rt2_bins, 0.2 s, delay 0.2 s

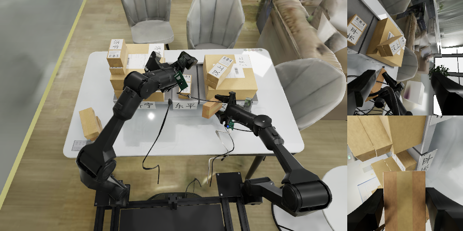R 322 -146 247, 71 57 -42, -51 0 -86, 56. L 327 1 451, 62 -64 -46, 12 -49 86, 83. Camera -136 49 954, 50 0 -87, -1 -100 -1

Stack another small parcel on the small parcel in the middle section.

0 126 133 141 143 128 123 119 113 128 125 121 144 127 0
